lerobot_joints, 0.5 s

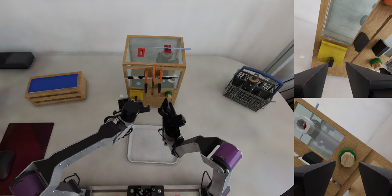R joints 42 111 34 78 44 56, 394 -114 172, 100 -6 -1, -4 -56 -83, 44. L joints -43 92 57 2 -25 -38, 380 43 205, 86 -19 -48, -3 -95 32, 35. Camera 5 1 848, 52 -1 -85, -1 -100 1
{"right_j1.pos": 42.1, "right_j2.pos": 110.8, "right_j3.pos": 33.5, "right_j4.pos": 77.8, "right_j5.pos": 44.4, "right_j6.pos": 55.9, "right_grip.pos": 51, "left_j1.pos": -42.6, "left_j2.pos": 91.5, "left_j3.pos": 56.5, "left_j4.pos": 1.7, "left_j5.pos": -25.3, "left_j6.pos": -38.3, "left_grip.pos": 41}

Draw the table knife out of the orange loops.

{"right_j1.pos": 44.6, "right_j2.pos": 93.3, "right_j3.pos": 34.6, "right_j4.pos": 59.3, "right_j5.pos": 46.7, "right_j6.pos": 69.9, "right_grip.pos": 53, "left_j1.pos": -41.5, "left_j2.pos": 87.5, "left_j3.pos": 47.6, "left_j4.pos": 15.9, "left_j5.pos": -19.5, "left_j6.pos": -54.1, "left_grip.pos": 41}
